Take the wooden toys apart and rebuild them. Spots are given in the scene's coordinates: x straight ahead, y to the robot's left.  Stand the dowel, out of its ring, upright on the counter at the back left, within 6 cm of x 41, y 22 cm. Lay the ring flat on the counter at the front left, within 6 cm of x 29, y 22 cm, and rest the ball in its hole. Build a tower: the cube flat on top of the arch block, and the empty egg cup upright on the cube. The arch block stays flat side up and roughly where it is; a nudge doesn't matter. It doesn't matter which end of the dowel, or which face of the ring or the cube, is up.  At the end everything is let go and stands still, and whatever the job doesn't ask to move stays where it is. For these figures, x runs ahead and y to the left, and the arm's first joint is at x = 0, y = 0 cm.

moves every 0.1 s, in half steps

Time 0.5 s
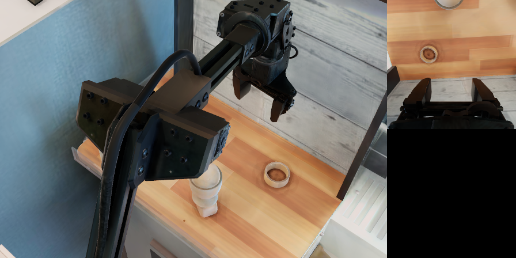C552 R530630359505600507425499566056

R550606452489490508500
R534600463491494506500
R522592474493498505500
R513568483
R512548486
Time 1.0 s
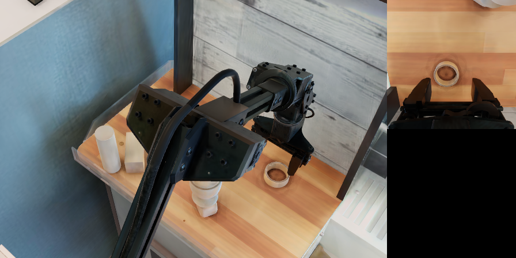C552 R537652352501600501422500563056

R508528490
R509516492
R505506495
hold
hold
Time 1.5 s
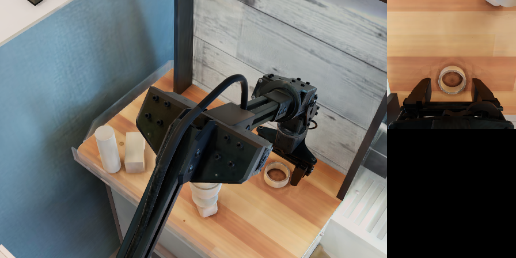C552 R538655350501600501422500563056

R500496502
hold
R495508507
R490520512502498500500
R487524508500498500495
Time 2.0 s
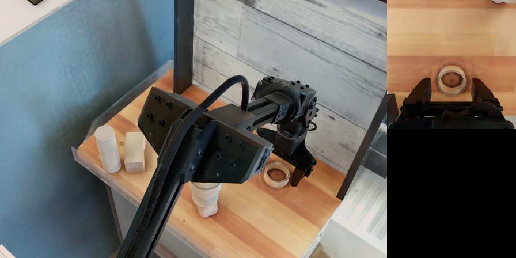C552 R538657351501600502422500563056

R490522502498500500495
R494512501500500500491
R494506501500500500494
R494504501500500500460
R494502503500500500460
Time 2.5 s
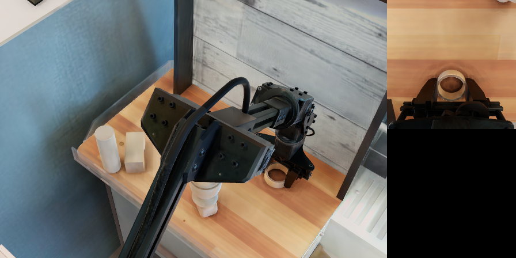C552 R538659351501600502422500563039

R496502503500500500461
R496500503500500500461
R496500503500500500461
R496500503
R496502503
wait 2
R499474508
R500448512502502500490
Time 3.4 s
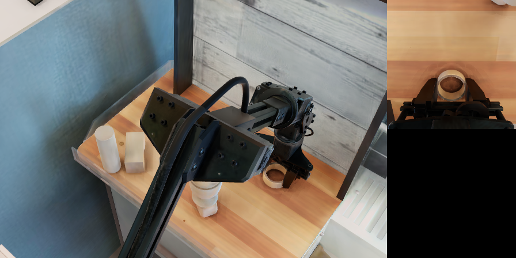C552 R537659350500600501422500562039

R476446535502514500490
R458446560504526497490
R421454571504536499490
R395458570504542499490
R379474540504544499490
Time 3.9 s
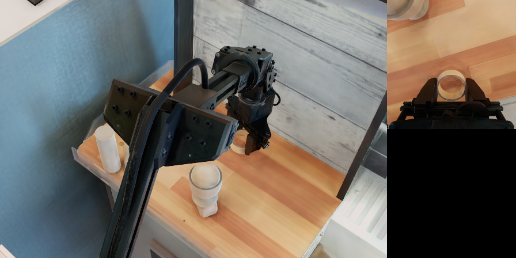C552 R524651361500600499445501583039

R375486514504544499490
R385494484502538502490
R398500465502532502490
R424504463502524500490
R445510467502516500490
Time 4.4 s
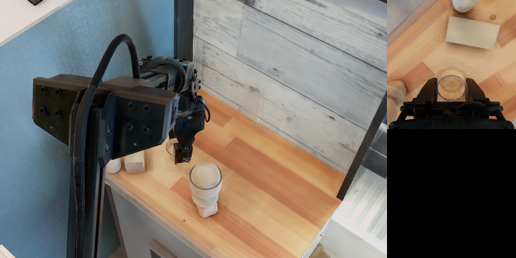C552 R496653356501600500479500598039

R466524482502506500490
R478536490498502500490
R489530496
R493524495
R498510498
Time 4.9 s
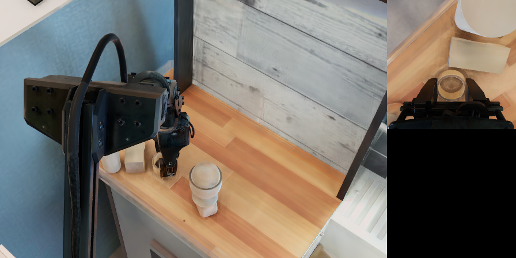C552 R492659355502600500480500598039

hold
hold
hold
R502500500502502500517
R502500500502502500517
R502498500500500500515
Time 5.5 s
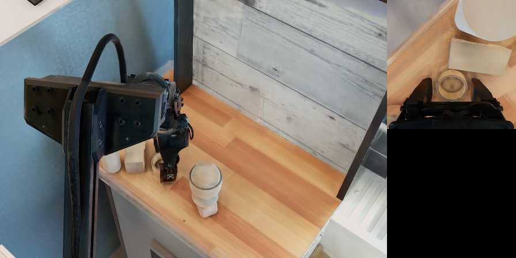C552 R492659355502600501480500598055

hold
hold
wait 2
R501488506
R504478509502498500500
R504464509
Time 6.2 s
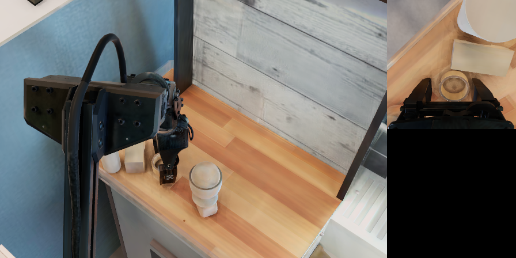C552 R492658354501600499480502598055

R502450510
R494414509504480497500
R485386507504460497500
R469386510508432497494
R450404507508414499494
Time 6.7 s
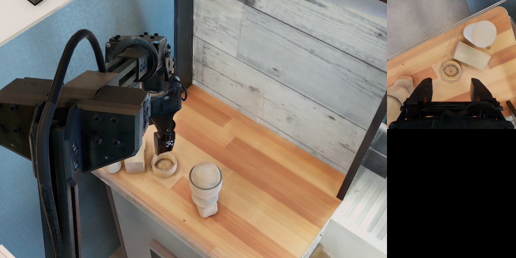C552 R489638355500600499449501586052

R440434505506406497500
R439454509506404497500
R438476507504408497500
R438490505504412497500
R449512499500440498500
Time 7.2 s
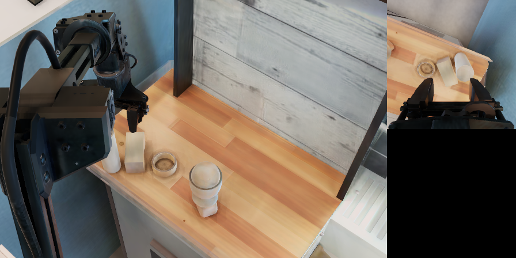C552 R477632356499600501404499529050

R461528497500470498500
R475528498500486500500
R485524497498496498500
R491516497
R496508499
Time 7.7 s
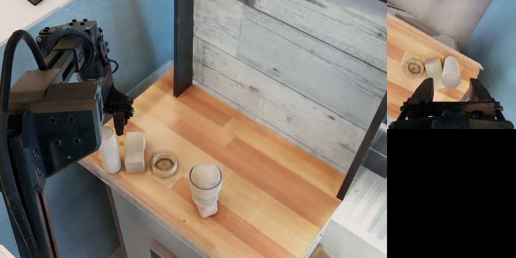C552 R471635357499600502401499516050

R498506498
R500506500
R500502500
hold
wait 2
R502514500
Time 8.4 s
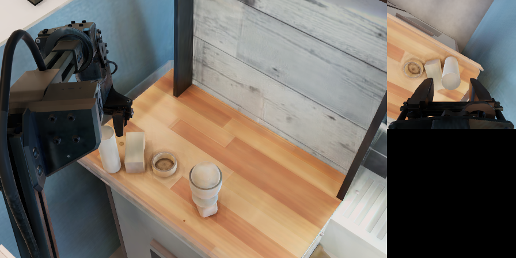C552 R471636357500600503401499516050

R506528501
R508538499
R508538499
R508528497500500500491
R506520497500500500491
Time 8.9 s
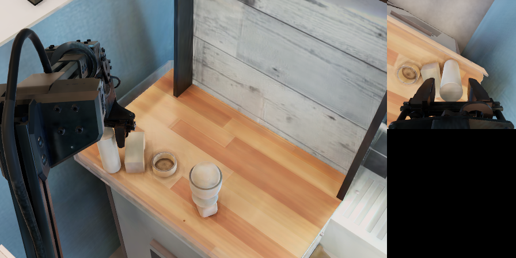C552 R471643357500600503401499516044

R506512497500502500489
R506506499498502500493
R504504497498500500461
R504500499500500500465
R504500501500500500472
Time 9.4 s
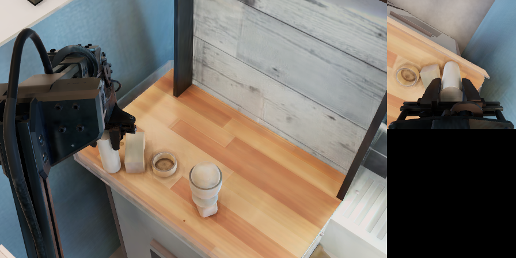C552 R471644357500600503401500516029

R502500502500500502472
R502500500500500500472
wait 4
R501488504
R499476508502500502490
R501464506
R501456508
R505422517
R509398525504496501490
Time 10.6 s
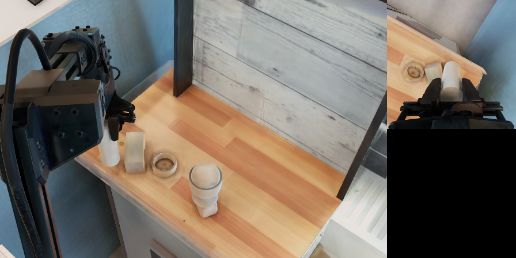C552 R472636357500600499401500516029

R524406544506494501490
R536432554504492499490
R560472562502490500490
R577506568500490500490
R587536556498492500490
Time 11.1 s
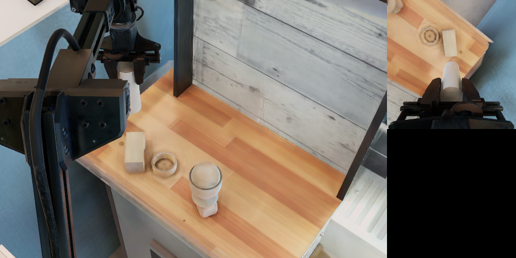C552 R483625372499600503400499505029

R591552545498492500490
R583554530498494500490
R575554521500496500490
R558554506
R544554496498498500490
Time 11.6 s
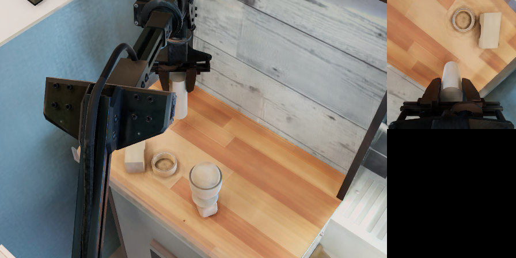C552 R499637378499600503400499499029

R529544493
R517536495
R512526498
R508516499
R504508499
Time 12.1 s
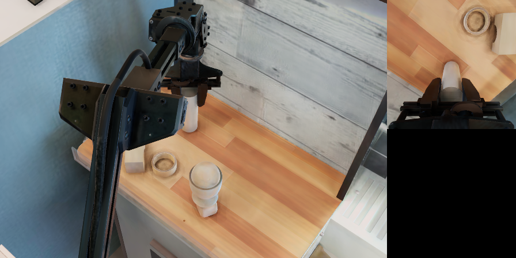C552 R503644378499600502400499499029

hold
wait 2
R502500500500500500517
R502500500500500500517
R502498500500500500514
hold
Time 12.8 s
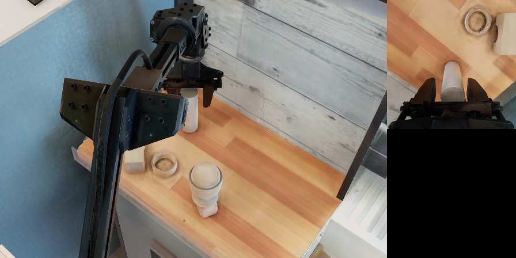C552 R503645378499600502400499499044

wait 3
R498470500
R498438502502500500500
R502428487502498500510
R502420475504496499510
R505428438504492497505
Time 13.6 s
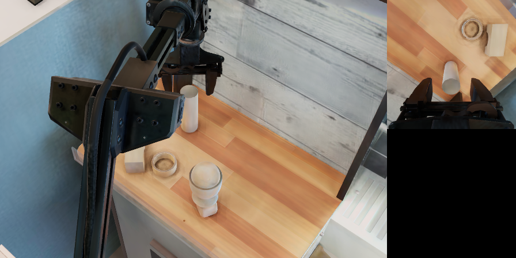C552 R503634373498600500400498495054

R508442407506488497500
R513456388508488497500
R515462381508488497500
R518484387504490497500
R519496403504492497500
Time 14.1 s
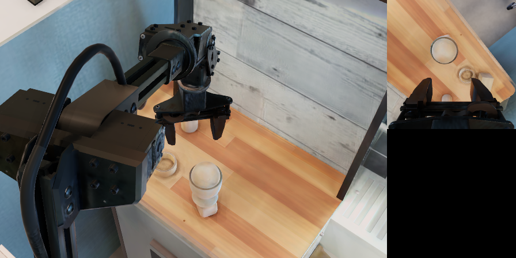C552 R505629346498600501402499482054

R521514437
R520526466500500500500
R518524485
R515518491
R508510497
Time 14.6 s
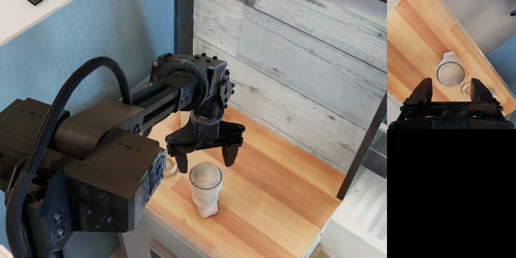C552 R508632339499600502402499481054

R504506497
hold
hold
R502516498
R502530498
R499532496498500500492
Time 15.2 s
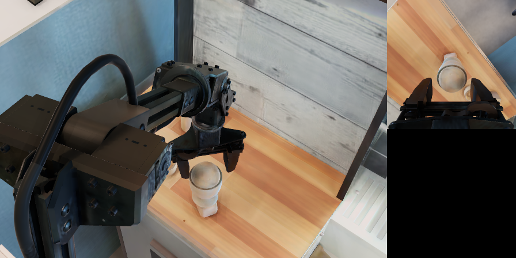C552 R509636339499600503402500481052

R500526498498500500492
R500516498500500500493
R500510498
R500506498
R500504500
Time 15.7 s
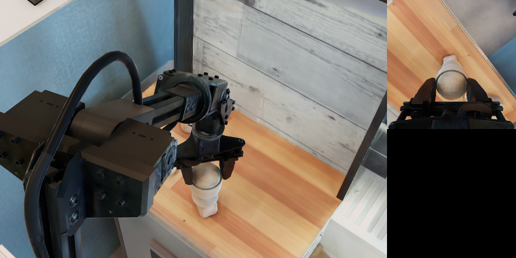C552 R509639339499600503402500481044

R500502500498500500460
R500502500498500500460
R500502500500500500461
R500502500500500500461
R500502500498500500461
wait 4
R502490502502502500490
R503480506
R501466504
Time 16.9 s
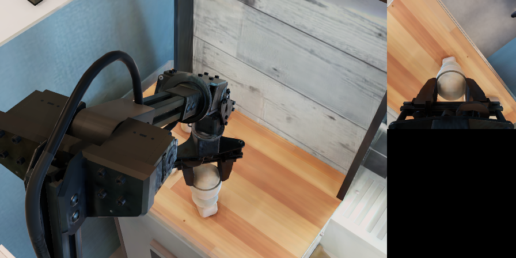C552 R508639338498600500402498481040

R501454504
R488442523506476499490
R472434537508452499490
R456456550506430499490
R445480557504414501490
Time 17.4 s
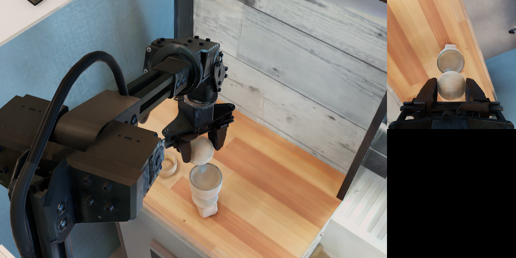C552 R505629345498600501416499446040

R442510563504410499490
R443534565504410499490
R447566554502426500490
R455588543502444500490
R466586516496470501490
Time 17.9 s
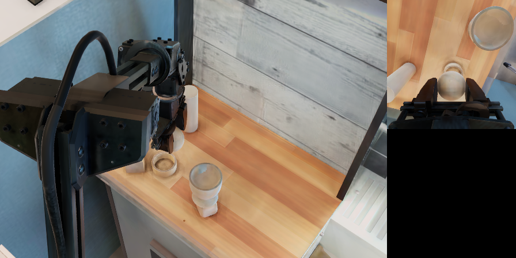C552 R494643357498600501465500406040

R475576498494492501490
R481550497
R484532499
R488518500
R490508502
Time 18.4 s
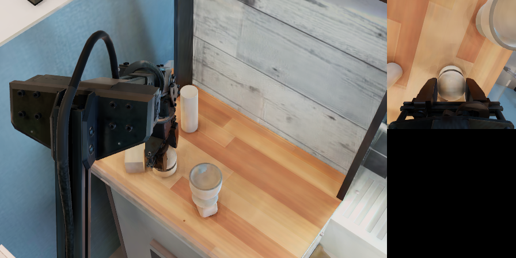C552 R491653358498600499468498405040

R492502501
R494498501
R494496503
R492498501
R494498501
R494498501
R496498501
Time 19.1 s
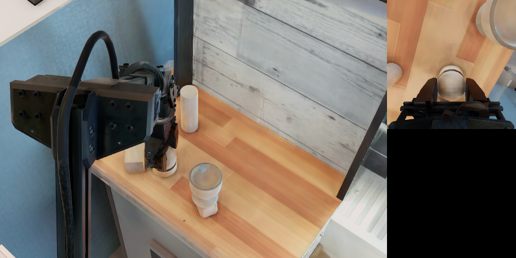C552 R491653358498600499468499405040

R496498501
hold
R496498501
hold
hold
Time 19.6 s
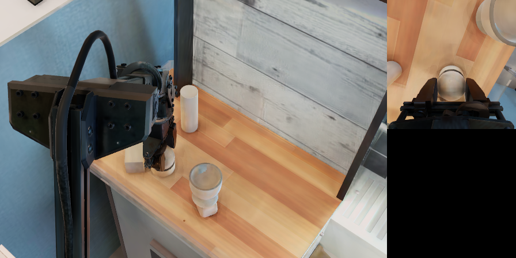C552 R491653358498600500468499405040

hold
hold
R502498502500502500517
R502500500500502500517
R500500500500500500514
hold
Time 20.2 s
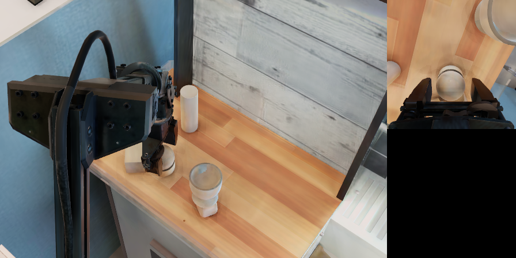C552 R490654358498600499468499405055

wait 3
R501488506
R503476508502500500500
R503468506
R501458508
R515436491502522500500
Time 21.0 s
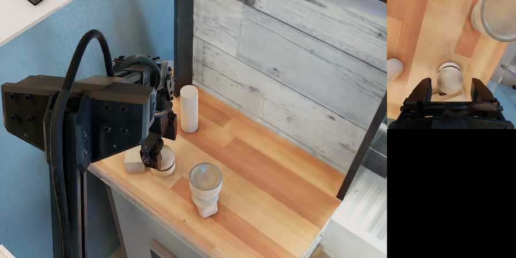C552 R490648357497600498465497406055

R528420473500542500500
R540422460502564500500
R548436451502582500500
R552456448502586500500
R552468448504586497500
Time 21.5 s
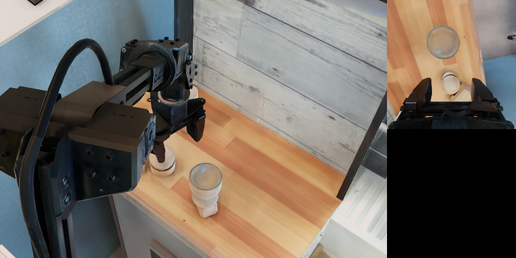C552 R499634347498600500416498445055

R551484454504576497500
R550494461504566497500
R542512472502538500500
R533524480500514500500
R522524486
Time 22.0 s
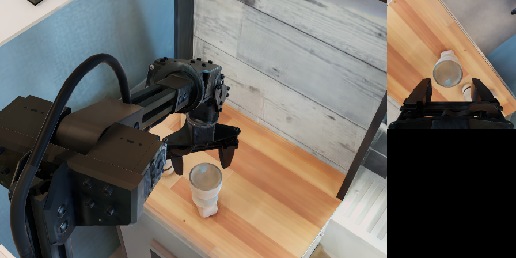C552 R507635340499600503402500481055

R516520489
R509514494
R505508495
R505506495
R505506495
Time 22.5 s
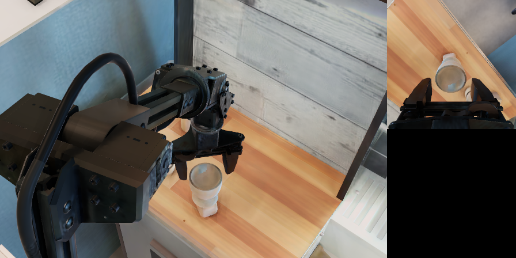C552 R508636339499600503402500482055

R504504497
R504502497
hold
hold
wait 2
R500514500
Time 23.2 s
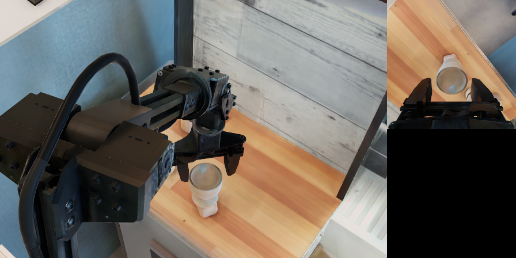C552 R509637339499600503402500482055

R500528500500498500500
R499534496
R499534496
R500526498
R498520498
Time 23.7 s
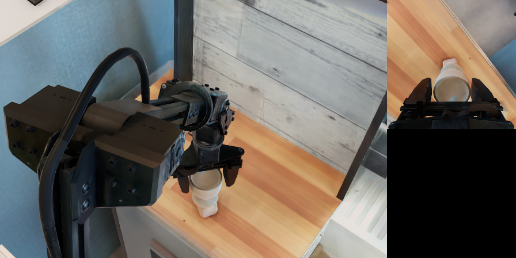C552 R509644339499600502402500481055

R500510500
R500504500
R500502500500500500460
R500502500500500500460
R500500502500500500460
